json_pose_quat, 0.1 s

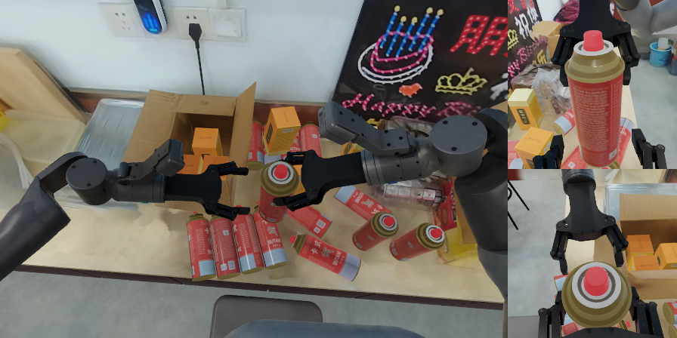R 342 27 391, -1 87 -50, 100 1 0, 63. L 339 94 353, 11 -97 -21, -99 -11 0, 72. Camera 129 60 837, 47 3 -88, 7 -100 0
{"right": {"position": [0.342, 0.027, 0.391], "rotation": [0.357, -0.608, -0.616, -0.351], "gripper": 0.063}, "left": {"position": [0.339, 0.094, 0.353], "rotation": [0.420, 0.578, -0.520, 0.468], "gripper": 0.072}}

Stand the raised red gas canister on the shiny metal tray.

{"right": {"rotation": [0.356, -0.608, -0.617, -0.351], "gripper": 0.023}, "left": {"position": [0.340, 0.074, 0.348], "rotation": [0.421, 0.577, -0.521, 0.466]}}
